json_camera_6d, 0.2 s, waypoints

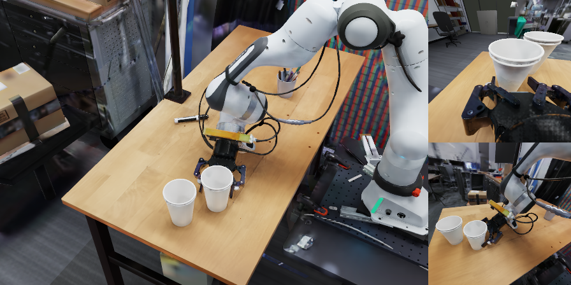R 4 155 1232, -22 91 -36, -97 -16 19, 83. Camera 989, 0 -73 -69
{"arm": {"position": [0.004, 0.155, 1.232], "rotation": [-0.112, -0.386, -0.916, -0.969, -0.162, 0.187], "gripper": 0.083}}

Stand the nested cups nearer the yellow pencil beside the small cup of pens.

{"arm": {"position": [0.005, 0.167, 1.223], "rotation": [-0.115, -0.383, -0.916, -0.968, -0.165, 0.190], "gripper": 0.083}}
